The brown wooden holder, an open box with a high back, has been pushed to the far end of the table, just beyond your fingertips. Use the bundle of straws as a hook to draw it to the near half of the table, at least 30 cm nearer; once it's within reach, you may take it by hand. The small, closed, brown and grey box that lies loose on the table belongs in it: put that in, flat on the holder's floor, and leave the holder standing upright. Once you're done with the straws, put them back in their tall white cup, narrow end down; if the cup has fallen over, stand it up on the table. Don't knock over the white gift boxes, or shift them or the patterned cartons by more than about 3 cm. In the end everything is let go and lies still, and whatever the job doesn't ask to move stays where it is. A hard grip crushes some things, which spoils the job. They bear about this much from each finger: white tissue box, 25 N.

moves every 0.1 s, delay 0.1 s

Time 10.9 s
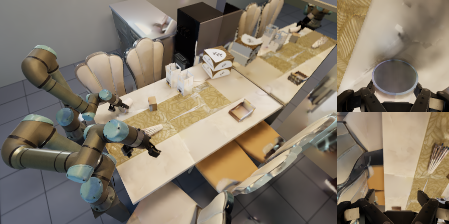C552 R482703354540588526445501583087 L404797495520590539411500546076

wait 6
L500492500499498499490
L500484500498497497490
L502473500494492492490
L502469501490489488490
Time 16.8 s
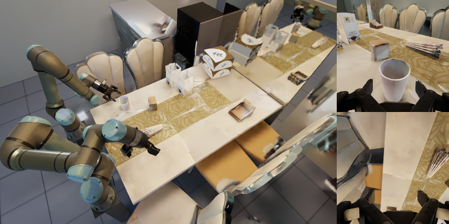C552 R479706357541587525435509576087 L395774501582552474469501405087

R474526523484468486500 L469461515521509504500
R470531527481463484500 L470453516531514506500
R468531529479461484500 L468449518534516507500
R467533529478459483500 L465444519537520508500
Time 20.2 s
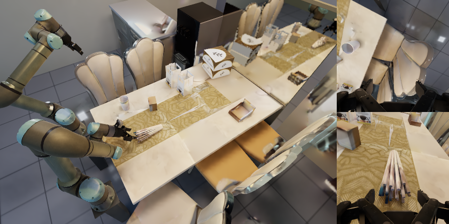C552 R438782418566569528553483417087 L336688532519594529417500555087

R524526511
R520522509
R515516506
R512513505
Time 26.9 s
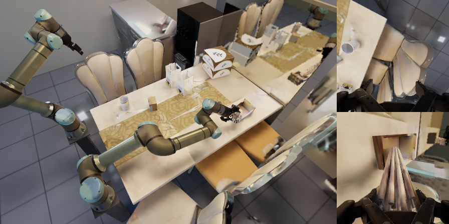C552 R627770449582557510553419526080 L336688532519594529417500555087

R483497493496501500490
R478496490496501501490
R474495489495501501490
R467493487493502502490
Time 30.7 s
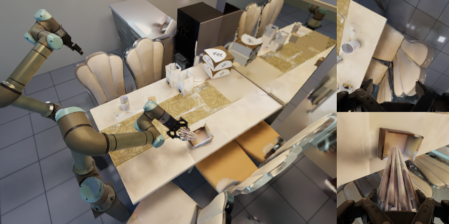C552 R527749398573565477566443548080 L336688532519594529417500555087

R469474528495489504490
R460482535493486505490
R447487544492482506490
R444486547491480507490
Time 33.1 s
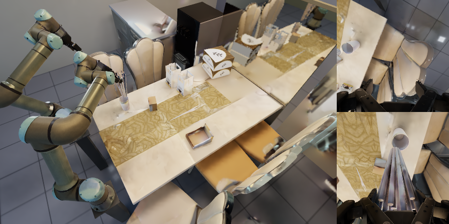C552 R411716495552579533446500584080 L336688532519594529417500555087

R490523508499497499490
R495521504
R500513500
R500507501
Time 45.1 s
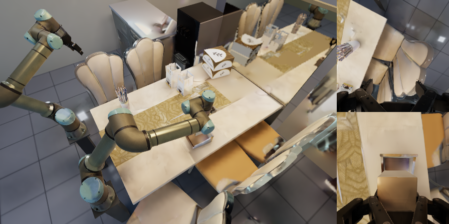C552 R554763421499600500539500408063 L336688532519594529417500555087

R504500497
hold
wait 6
R500508500
R500517499
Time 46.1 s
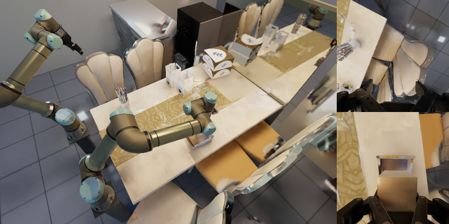C552 R556763420499600500538500408063 L336688532519594529417500555087

R500531498
R500538498
R500541499
R500540499
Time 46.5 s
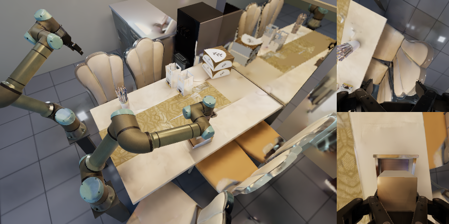C552 R556773420499600500538500408063 L336688532519594529417500555087

R499533499
R499526499
R499519500
R500517500
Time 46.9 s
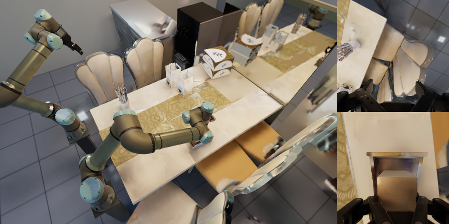C552 R556784420499600500538500408063 L336688532519594529417500555087

R500511500500500501515
R499506499500500501515
R499502499500500500515
hold
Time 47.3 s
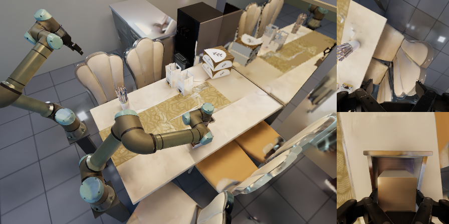C552 R556788420498600500538501408077 L336688532519594529417500555087

hold
hold
hold
hold
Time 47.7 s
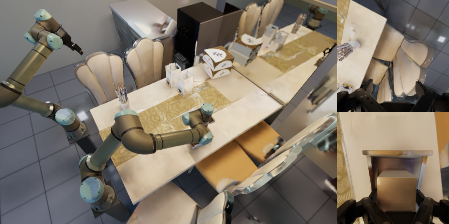C552 R556788419499600500538501408078 L336688532519594529417500555087

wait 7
R500490500
R500481500
R500464500
R500454499
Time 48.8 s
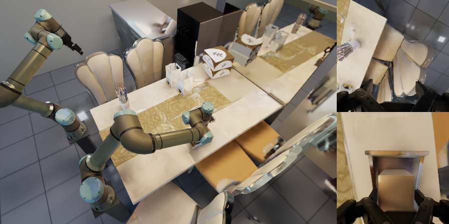C552 R556784419499600500538501408078 L336688532519594529417500555087

R495443496500500500510
R490439493500500500510
R488442490500500500509
R488448490
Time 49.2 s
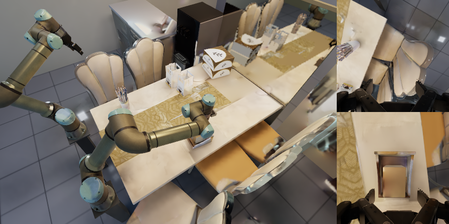C552 R553764418499600500538500408087 L336688532519594529417500555087

R491463492
R494473495
R498488498
R500494499
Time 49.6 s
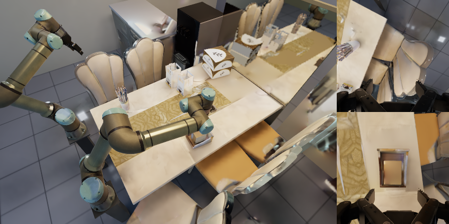C552 R550751415499600500538500408088 L336688532519594529417500555087

hold
hold
hold
hold
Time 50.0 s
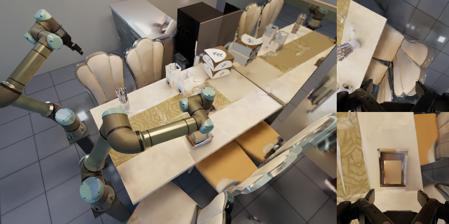C552 R550750415499600500538500408088 L336688532519594529417500555087

hold
hold
hold
hold
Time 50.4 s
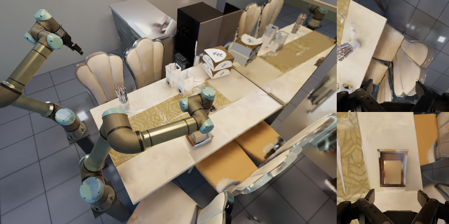C552 R550750415499600500538500408088 L336688532519594529417500555087

hold
hold
hold
hold
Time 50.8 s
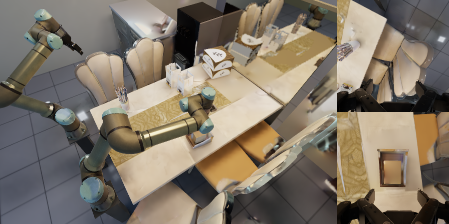C552 R550750415499600500538500408088 L336688532519594529417500555087

done
